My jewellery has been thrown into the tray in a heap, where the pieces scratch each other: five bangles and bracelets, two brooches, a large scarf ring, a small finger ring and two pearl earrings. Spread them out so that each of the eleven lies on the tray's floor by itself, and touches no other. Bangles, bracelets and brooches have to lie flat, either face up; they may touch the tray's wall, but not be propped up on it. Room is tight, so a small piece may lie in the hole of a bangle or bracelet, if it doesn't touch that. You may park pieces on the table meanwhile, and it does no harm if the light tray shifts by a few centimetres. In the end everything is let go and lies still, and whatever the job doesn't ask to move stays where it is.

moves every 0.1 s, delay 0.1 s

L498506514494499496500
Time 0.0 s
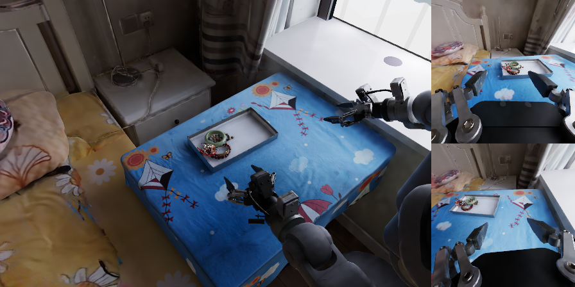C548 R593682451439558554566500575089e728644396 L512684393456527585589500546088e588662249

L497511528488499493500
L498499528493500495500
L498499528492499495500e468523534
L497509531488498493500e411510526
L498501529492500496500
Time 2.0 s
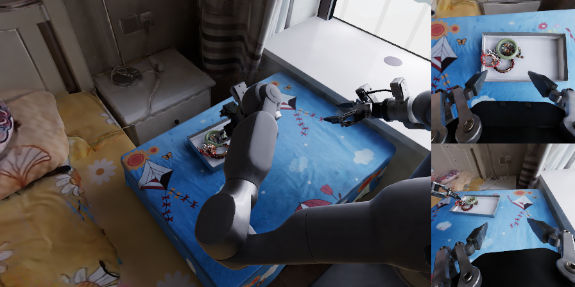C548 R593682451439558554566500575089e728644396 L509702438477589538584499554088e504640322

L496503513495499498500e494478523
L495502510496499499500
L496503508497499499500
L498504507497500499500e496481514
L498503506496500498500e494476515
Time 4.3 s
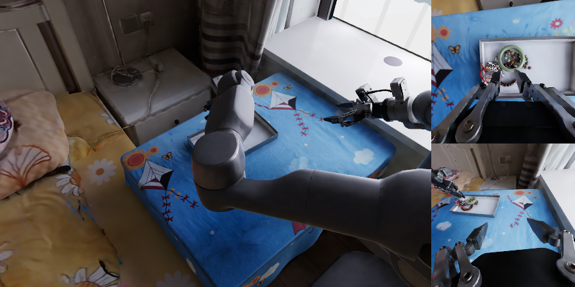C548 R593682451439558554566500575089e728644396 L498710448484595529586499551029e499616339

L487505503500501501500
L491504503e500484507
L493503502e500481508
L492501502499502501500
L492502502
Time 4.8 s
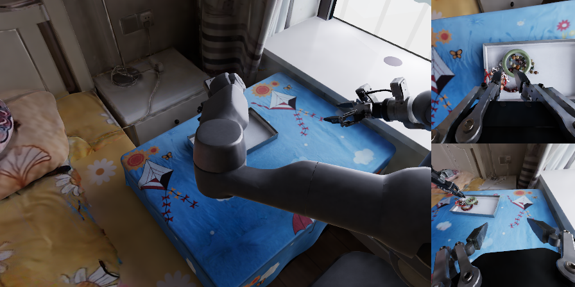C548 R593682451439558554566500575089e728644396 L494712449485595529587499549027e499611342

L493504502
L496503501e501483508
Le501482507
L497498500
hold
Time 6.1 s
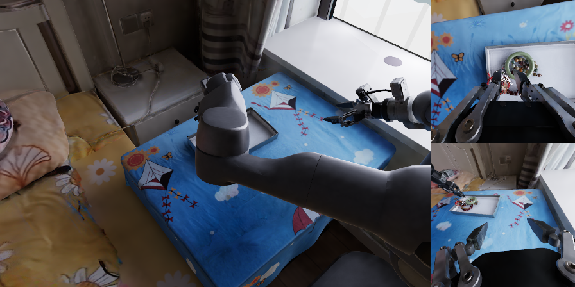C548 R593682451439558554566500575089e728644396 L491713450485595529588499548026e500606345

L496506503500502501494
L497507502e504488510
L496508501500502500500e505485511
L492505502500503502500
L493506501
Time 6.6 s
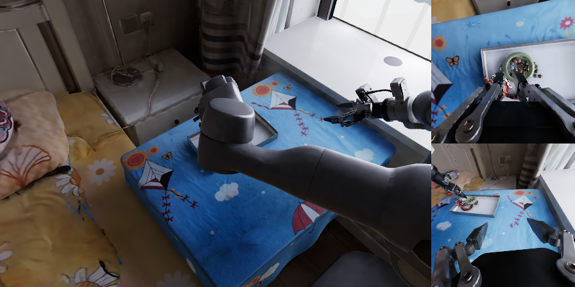C548 R593682451439558554566500575089e728644396 L491716452486595530590499544020e502603349

L497507502
L499508501e505494510
L499509500e506491510
L495507499
L496507500
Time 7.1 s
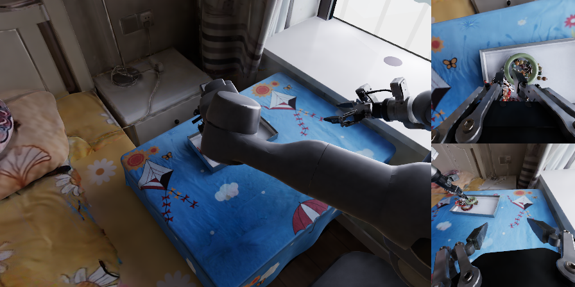C548 R593682451439558554566500575089e728644396 L490719452486594530590499543020e504601352

L498508500
L500509499
L500509499e504497506
L500505500e504496506
L498501499
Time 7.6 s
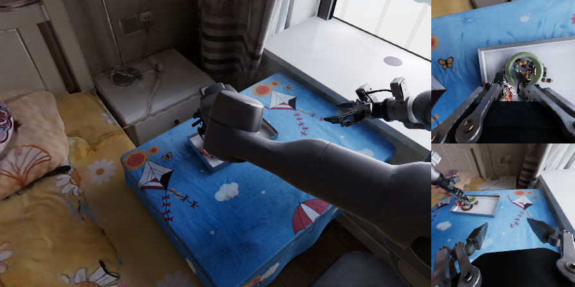C548 R593682451439558554566500575089e728644396 L490723452486594530590499544020e505602353

L497499500
L498500500
hold
hold
L499501499500501500479
L499501500500501500479
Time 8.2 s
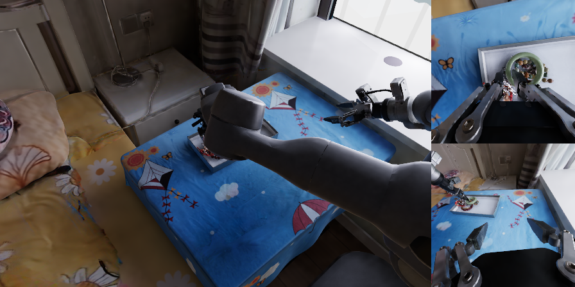C548 R593682451439558554566500575089e728644396 L490723453486594530590500543016e505601354

L499500499500500500487
L500500499500500500489
L500500499500500500489
L500500500500500500489
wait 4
L500495500
L500489500
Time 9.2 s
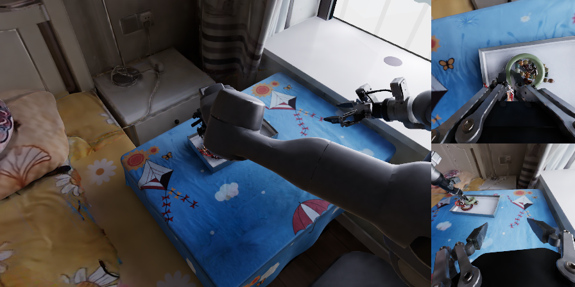C548 R593682451439558554566500575089e728644396 L489723452486594530590500543011e505601354

L501481501
L501475503
L502483503
L501492503e502492503
L502499501e502495504
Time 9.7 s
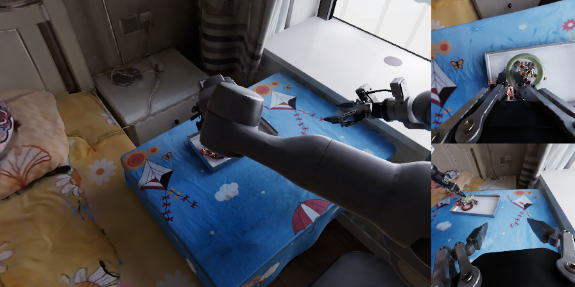C548 R593682451439558554566500575089e728644396 L489716452486594530590500543011e504596352

L501499502
L501499502
L502499502
L501499502
hold
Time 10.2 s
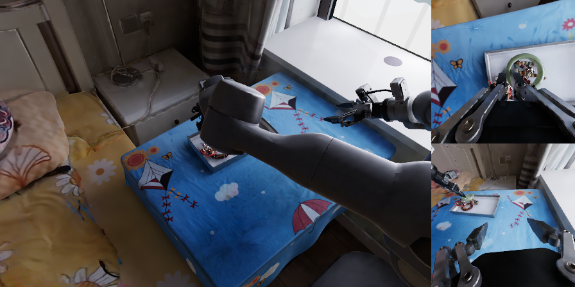C548 R593682451439558554566500575089e728644396 L489716452486594530590500543011e504595353

hold
hold
hold
L511500508
L523500517499500501490
L532500523
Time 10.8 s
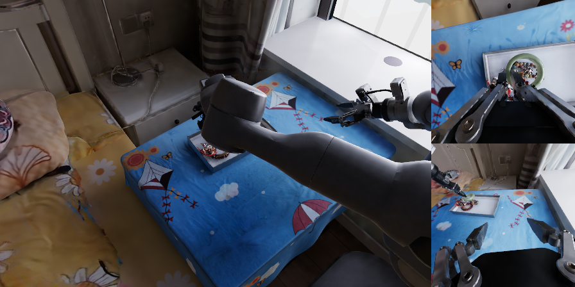C548 R593682451439558554566500575089e728644396 L491715454485594530590501543011e506595355

L532501523499500501490
L529501521498500502490
L519501514
L520500515
L521501516
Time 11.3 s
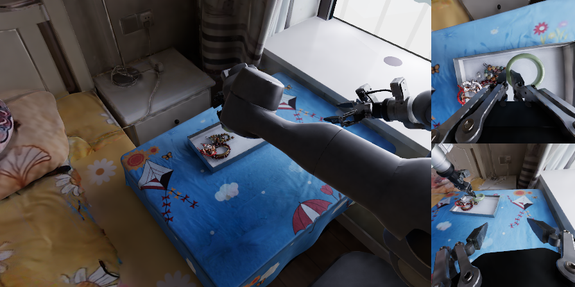C548 R593682451439558554566500575089e728644396 L505715464483595528590503543011e514598365

L532501522499500501490
L523501515
L516506513e513516510
L513511511e512524507
L520514511499499500490
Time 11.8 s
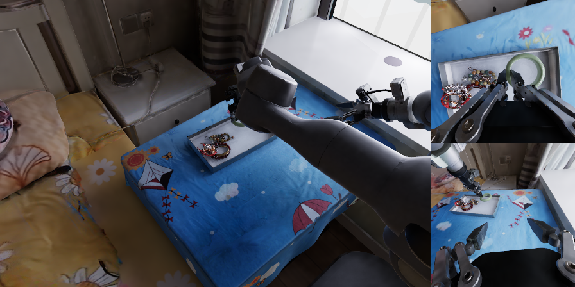C548 R593682451439558554566500575089e728644396 L515716472481594527590505543011e521603371

L518512510
L514508507
L510511502500498496490
L502510500
L501511499
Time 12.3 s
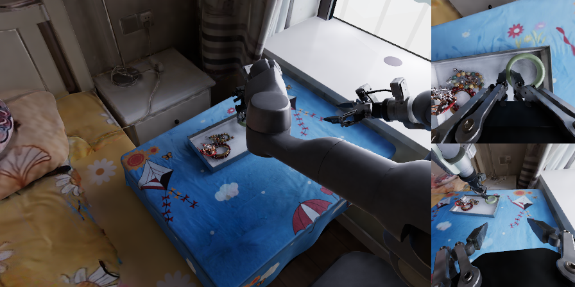C548 R593682451439558554566500575089e728644396 L521721476481594527590506543011e525619371

L502510499
L502509500
L501509500
L501509500
L501506500
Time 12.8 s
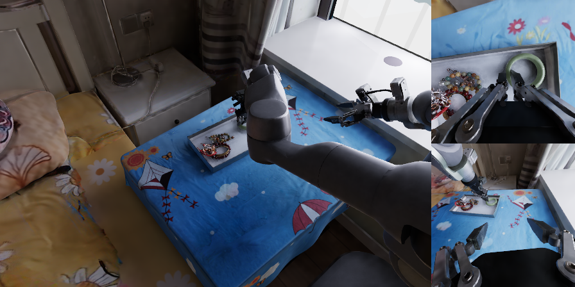C548 R593682451439558554566500575089e728644396 L521724476481594528590505543011e526623370

L501503500
L501503500
L501503500
L501503500
L501503500
L501502500
L501502500
L501502500
L501502499500500500514
L501502499500500500511
L501501499500500500509
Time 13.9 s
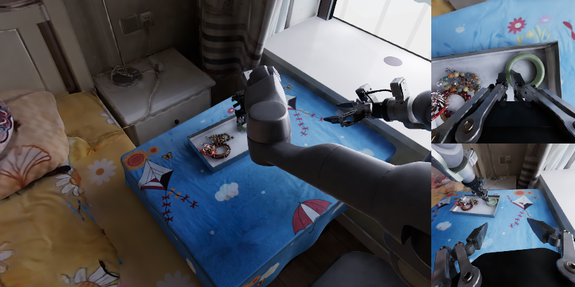C548 R593682451439558554566500575089e728644396 L521726476481594528590505543016e526624369

L499498501
hold
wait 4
L500490499
L501480498
L501464497e483474496
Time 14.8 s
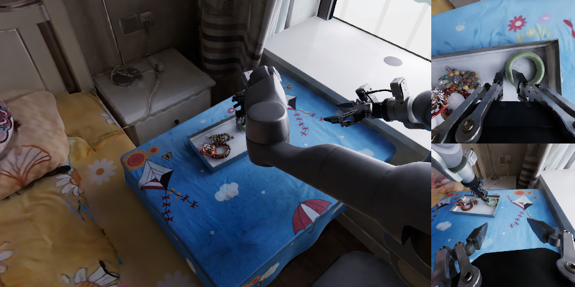C548 R593682451439558554566500575089e728644396 L521724475481594528590505543021e524623368

L501455495e479467494
L490465484500499503500
L485482474500497504500
L486493472500497503500
L487495473501497503500e480488481
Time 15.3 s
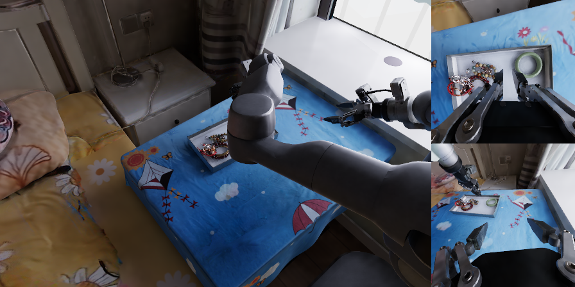C548 R593682451439558554566500575089e728644396 L516710467477594527588508547021e514614362

L485497471501496504500e481487481
L482500469500496505500
L484501470500496504500
L484500470500496503500
L485500472500496503500
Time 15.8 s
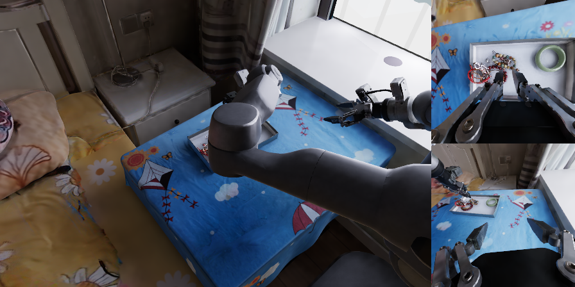C548 R593682451439558554566500575089e728644396 L508709453469592526583512554021e505610352

L491500482500497503500
L494500486500498502500e495492494
L492500486500498502500e495491493
L489500485
L493500488499499502500
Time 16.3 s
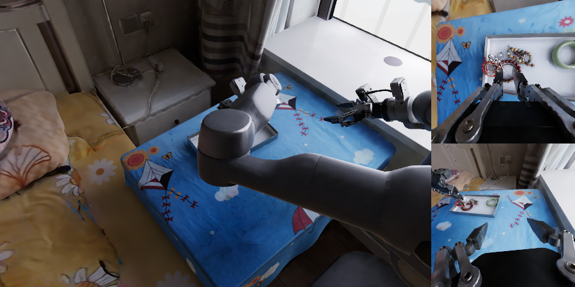C548 R593682451439558554566500575089e728644396 L502709444465590525579515559021e501608345

L494500491
L495500493500499501500
L495500493500498501500
L496500493
L496500493500499501500
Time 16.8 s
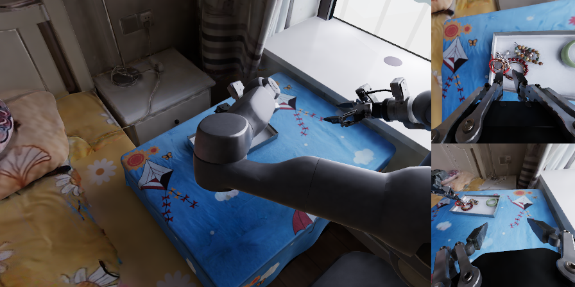C548 R593682451439558554566500575089e728644396 L500709440462590523578517561021e499607343

L495501494
L498501497
hold
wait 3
L498502500500506500495
L497505502501512499494
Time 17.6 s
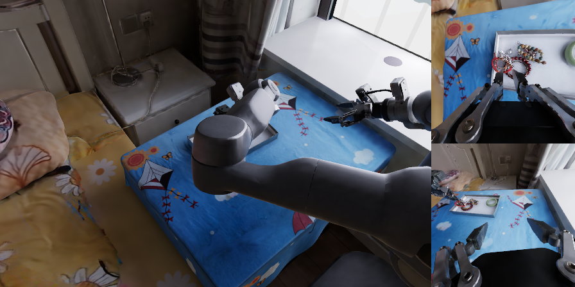C548 R593682451439558554566500575089e728644396 L498709438462589524578517560020e498607341

L496505500500510499495
L497504500500510499500
L498504503501513499500
L496504500500510499500e497486495
L497505499500510499500e498483498
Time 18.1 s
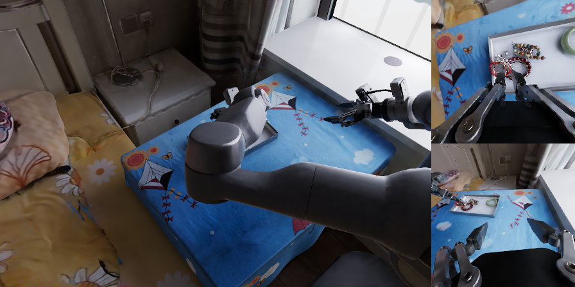C548 R593682451439558554566500575089e728644396 L497712439469590532589515543016e496606336

L496504502501513499500
L495504499500510499500
L495506498499504500500
L496505501e503490509
L498506501e503489511
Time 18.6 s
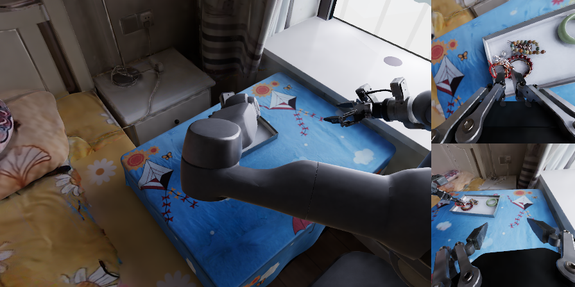C548 R593682451439558554566500575089e728644396 L496714439476590537595513529016e495601334

L496506500
L497507500
L498507501
L500505500e502495506
L500502501e502494505
